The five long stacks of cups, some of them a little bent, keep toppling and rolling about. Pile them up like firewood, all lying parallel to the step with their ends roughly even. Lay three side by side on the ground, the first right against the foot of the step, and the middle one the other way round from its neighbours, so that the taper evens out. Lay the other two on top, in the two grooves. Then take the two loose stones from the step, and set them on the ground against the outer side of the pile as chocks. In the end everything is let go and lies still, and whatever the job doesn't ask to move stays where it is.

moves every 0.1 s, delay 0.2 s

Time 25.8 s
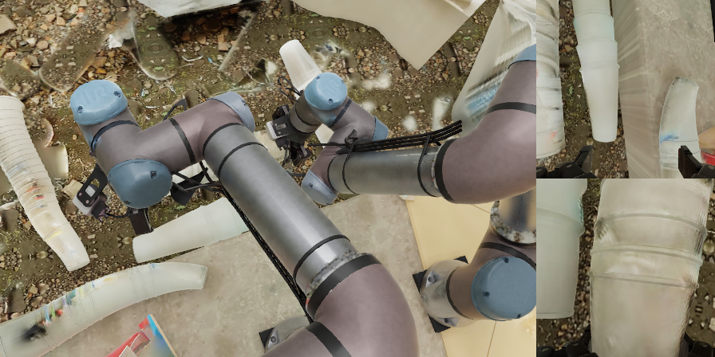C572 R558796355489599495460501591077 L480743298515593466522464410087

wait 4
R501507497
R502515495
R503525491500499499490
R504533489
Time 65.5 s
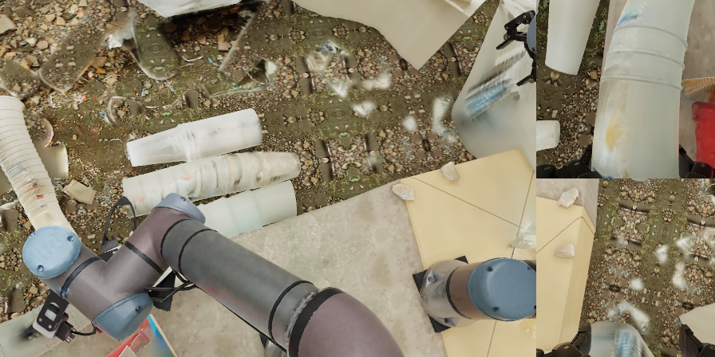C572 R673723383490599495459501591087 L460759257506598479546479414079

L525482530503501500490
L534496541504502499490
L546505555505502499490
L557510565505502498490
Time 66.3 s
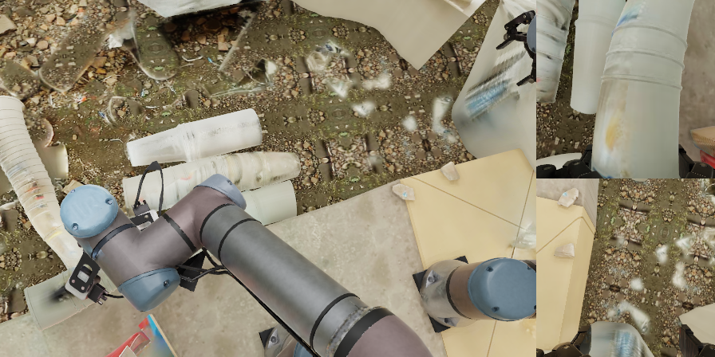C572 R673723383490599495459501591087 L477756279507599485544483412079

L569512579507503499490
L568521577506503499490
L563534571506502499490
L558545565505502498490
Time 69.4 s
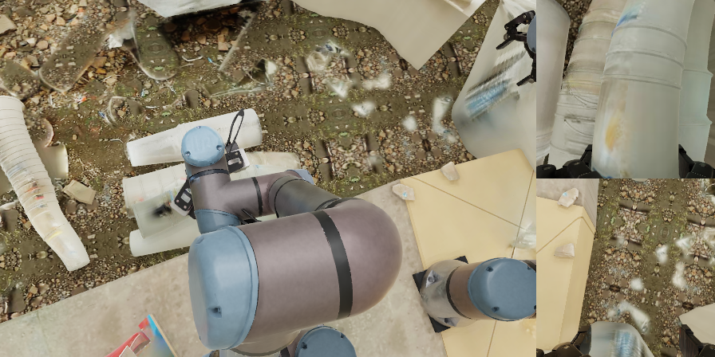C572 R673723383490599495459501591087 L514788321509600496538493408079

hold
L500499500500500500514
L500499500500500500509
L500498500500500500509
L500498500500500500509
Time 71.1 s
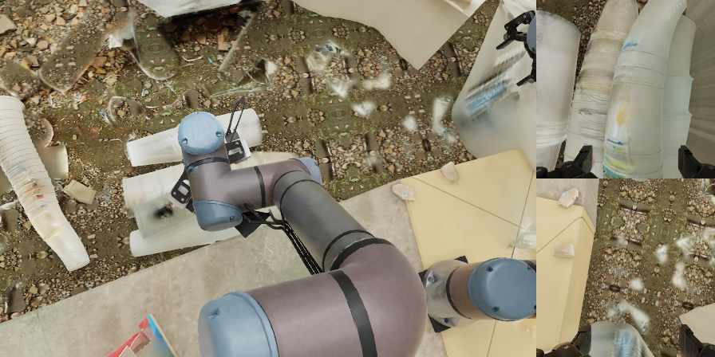C572 R673723383490599495459501591087 L513772321509600496538493408087

L499497501
hold
hold
hold
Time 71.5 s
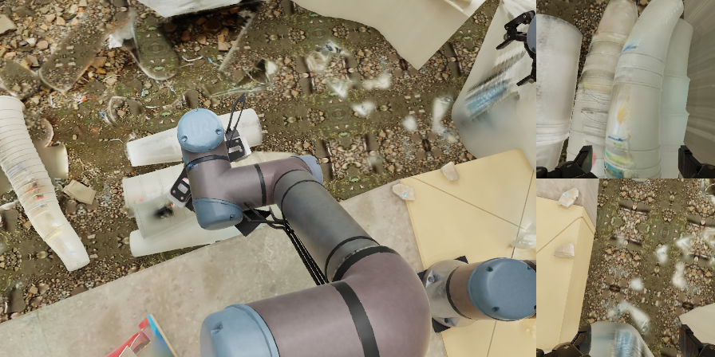C572 R673723383490599495459501591087 L513770321509600496538493408087

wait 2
L498494500
L497487500
L486483500500494500500
L476482500500490501500
L457489500499480501500
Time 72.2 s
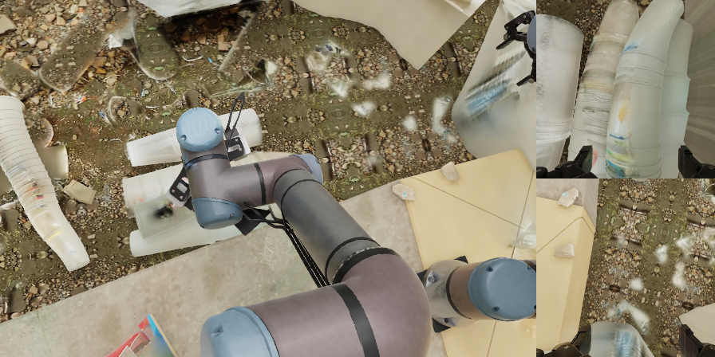C572 R673723383490599495459500591087 L512768322509600496539493408087

L441496500499472502500
L423503500498464502500
L411508500498458503500
L402511499497454503500
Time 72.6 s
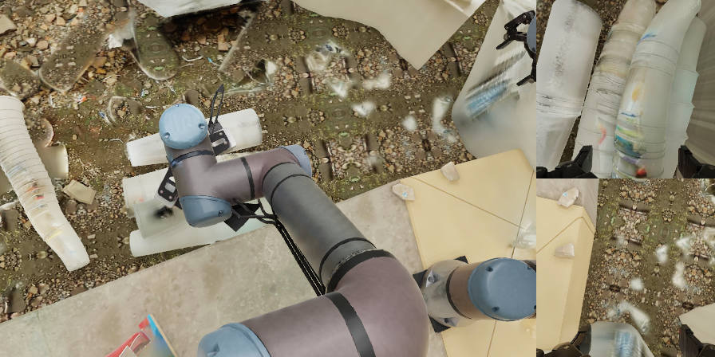C572 R673723383490599495459501591087 L501766322508600497554493416087

L397513499497452503500
L395514499497451503500
L394515498497450503500
L394515498498450503500
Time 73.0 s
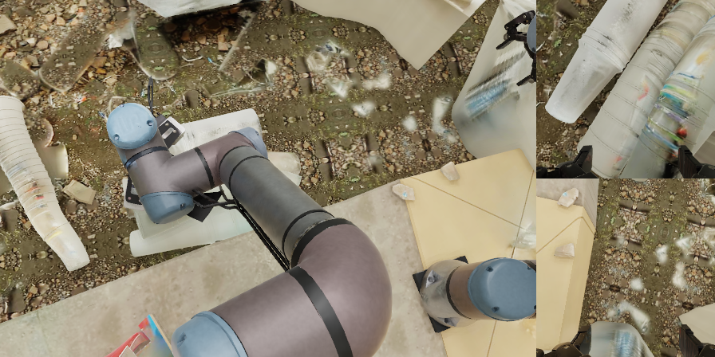C572 R673723383490599495459501591087 L477768323506600498582493443087

L393515498498449503500
L393515498498449503500
L393515498497450503500
L397515498497451503500
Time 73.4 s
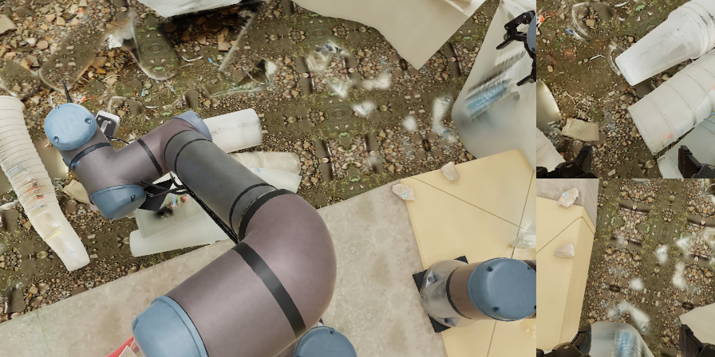C572 R673723383490599495459501591087 L451772323505600498598495481087

L401514498497453503500
L412513498498458503500
L422511499498463503500
L439509499498471502500
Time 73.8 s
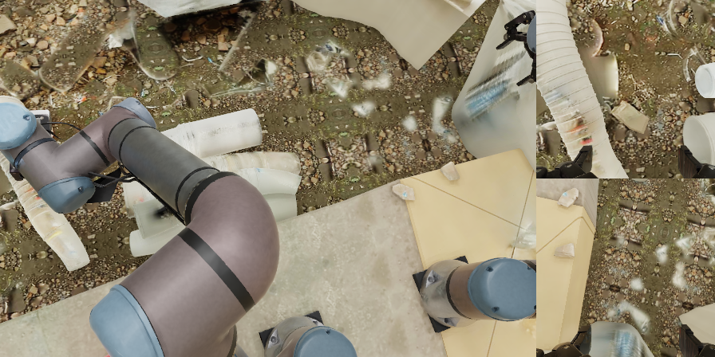C572 R673723383490599495459501591087 L424775322502600497597498526087

L453507499499478501500
L469505499499485501500
L482503499500491500500
L490502499500495500500
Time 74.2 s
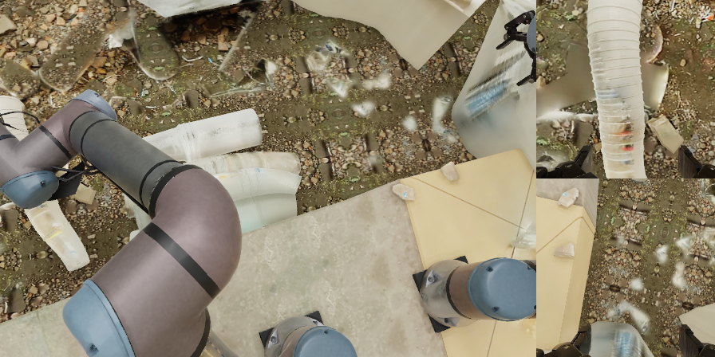C572 R673723383490599495459501591087 L411777322501600497589500545087

L496501500
hold
hold
hold
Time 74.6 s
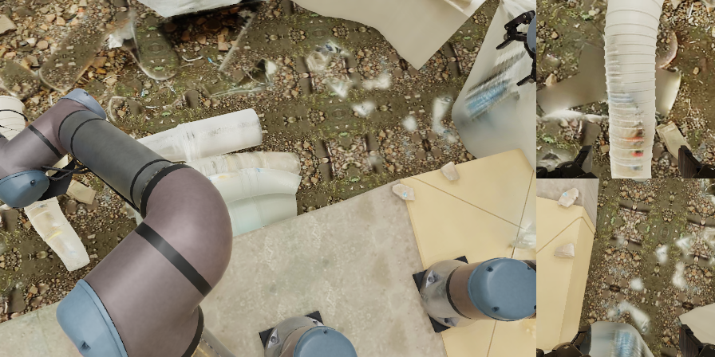C572 R673723383490599495459501591087 L409777322501600497588500547087

hold
L501509499
L501517499
L501533498
L501546497
L502552497
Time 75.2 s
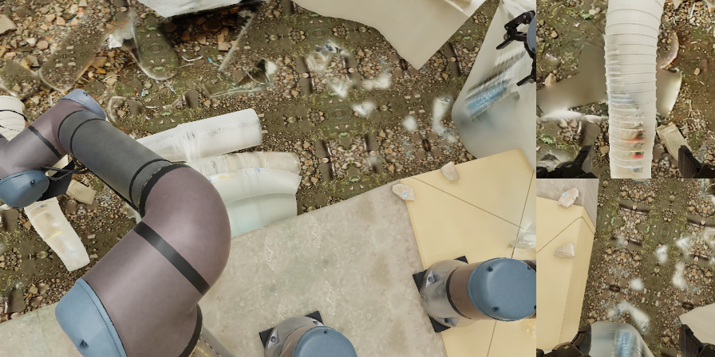C572 R673723383490599495459501591087 L409780322502600497588500548087

L502554497
L502551498
L501548498
L501544498
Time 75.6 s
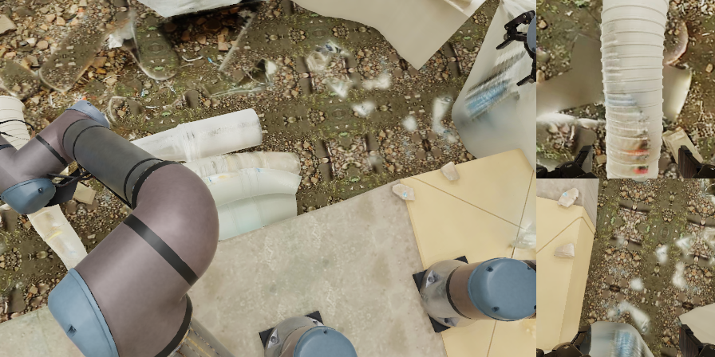C572 R673723383490599495459501591087 L409793322502600497588500548087

L501540498
L501535498
L501531498
L501522499
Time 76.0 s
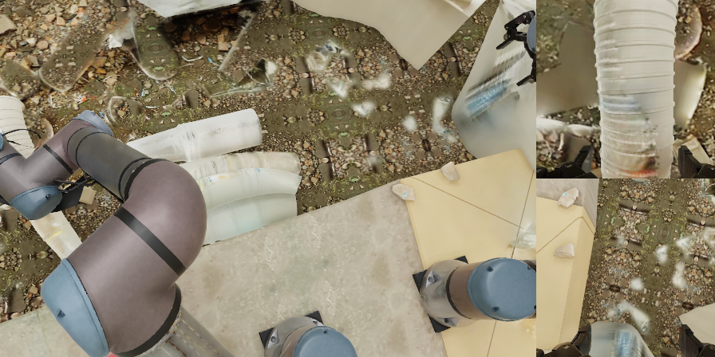C572 R673723383490599495459501591087 L409802321502600497588500548087

L501514499
L501508499
L500504500
hold
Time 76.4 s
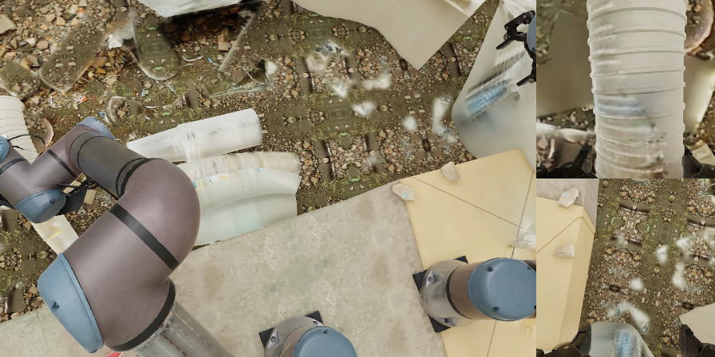C572 R673723383490599495459501591087 L409807321502600497588500548087

hold
hold
hold
hold
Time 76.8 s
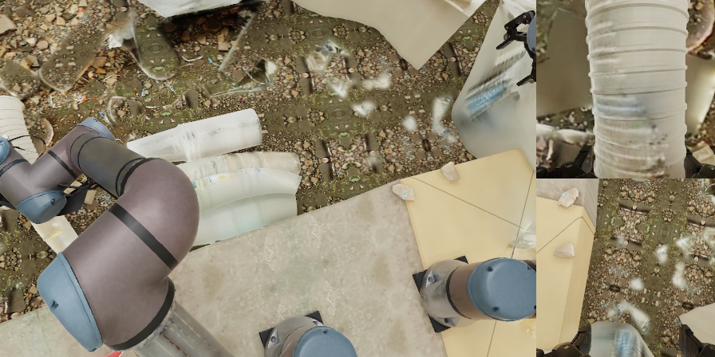C572 R673723383490599495459501591087 L410808321502600497588500548087

L500499500500500500460
L500499500500500500460
L500499500500500500460
hold
L500499500500500500460
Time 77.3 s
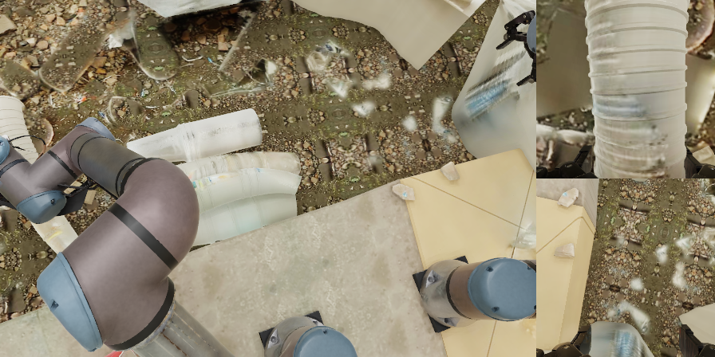C572 R673723383490599495459501591087 L409808321502600497588500548080

L500499500500500500460
L500499500500500500460
hold
hold
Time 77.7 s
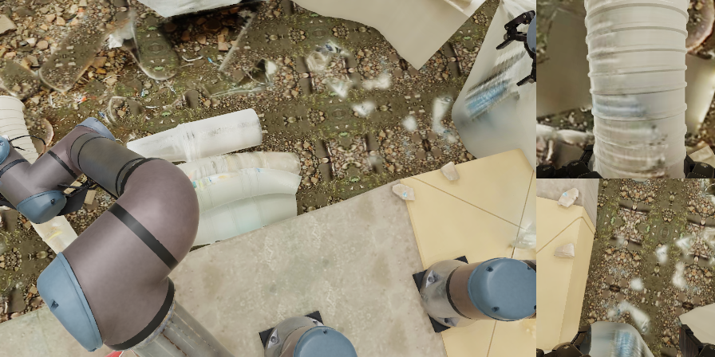C572 R673723383490599495459501591087 L409807321502600497588500548080

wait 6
L500492500
L500483500
L503469500500501500490
L505457501500502500490
L514455503500507500490
L522456505500512500490
L537464509500520500490
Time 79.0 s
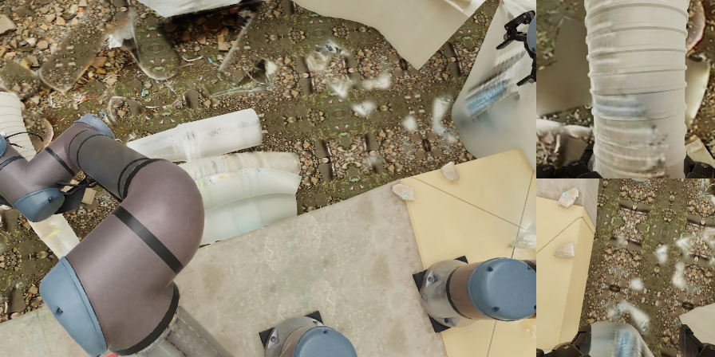C572 R673723383490599495459501591087 L410800321502600497588500547080

L549472512500527500490
L563475516501534500490
L574476519501540500490
L581472521501544500490
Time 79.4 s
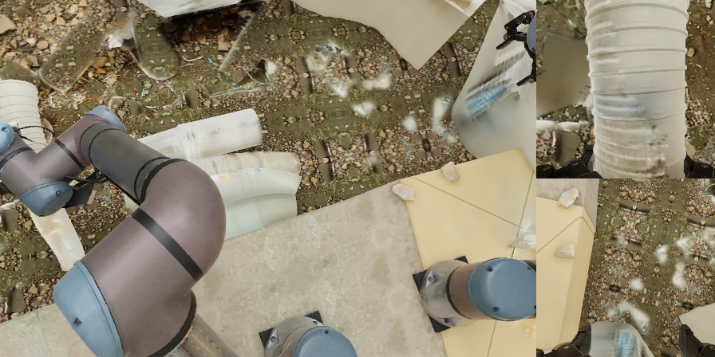C572 R673723383490599495459501591087 L419791323501600497595500531080

L586469521501546500490
L588464522501548500490
L590461522501548499490
L590460522501548499490
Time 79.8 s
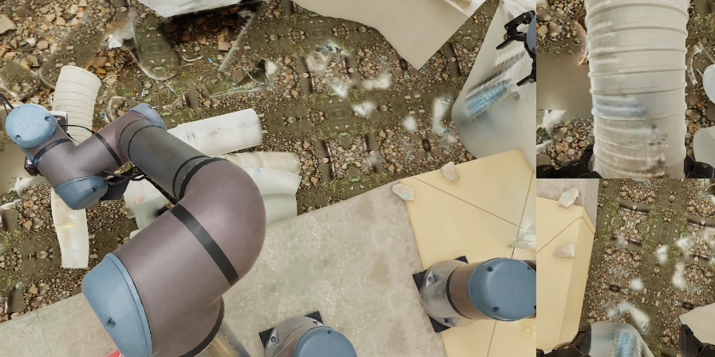C572 R673723383490599495459501591087 L439784329500600497600500494080

L590460522501548499490
L591463521501549499490
L591466521501549500490
L591476521501549500490
